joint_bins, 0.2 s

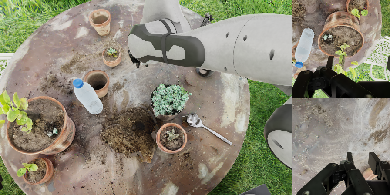R joints 11 29 3 -98 11 133 10, 666 -108 151, 6 18 -98, 6 98 19, 34. L joints 4 -64 8 -161 3 126 6, 344 366 389, 48 -1 -88, -2 100 -2, 89. Camera 220 34 841, 39 -14 -91, -34 -94 0

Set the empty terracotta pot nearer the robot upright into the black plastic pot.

134 134 129 137 128 127 140 98 128 128 128 128 128 128 128 255
